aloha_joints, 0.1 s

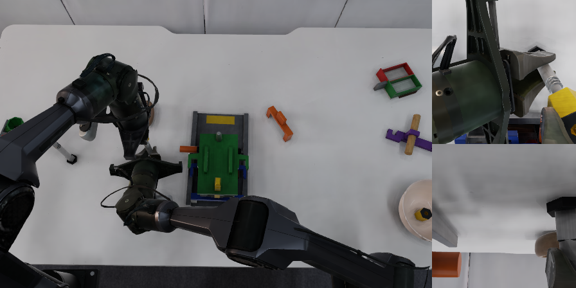R joints 73 152 -111 -69 58 -68, 314 160 45, 80 2 -60, -3 100 -1, 13. L joints -25 104 -74 0 63 -113, 315 160 158, 0 -1 -100, 100 -2 0, 25. Camera -1 1 858, 38 0 -92, -1 -100 0
[-0.437, 1.808, -1.287, -0.008, 1.096, -1.979, 0.25, 1.280, 2.644, -1.930, -1.204, 1.010, -1.181, 0.14]

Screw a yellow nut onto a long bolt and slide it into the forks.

[-0.432, 1.818, -1.284, -0.017, 1.085, -1.982, 0.00, 1.280, 2.644, -1.930, -1.204, 1.010, -1.181, 0.00]
